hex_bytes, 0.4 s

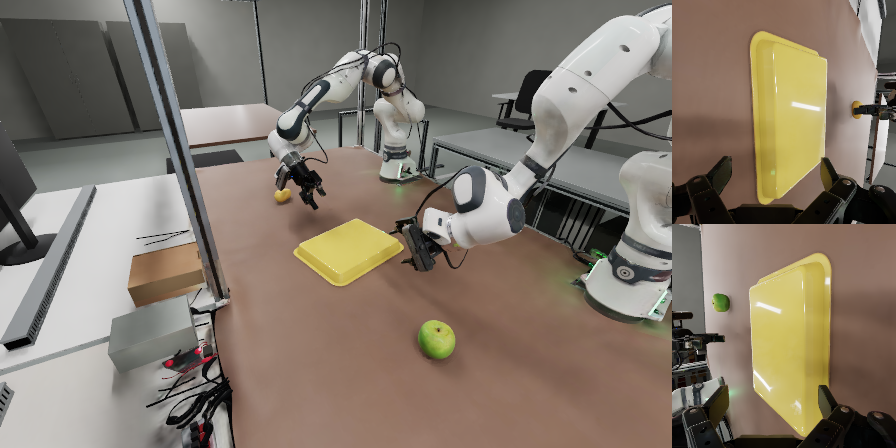R -62 500 1018, 55 56 -62, -37 83 43, 83. L 178 509 738, -52 61 60, -39 -79 47, 84. Camera 624, 0 50 86, 100 1 0

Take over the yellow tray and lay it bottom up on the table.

8008067FD8008008000678027FC80180080080000C
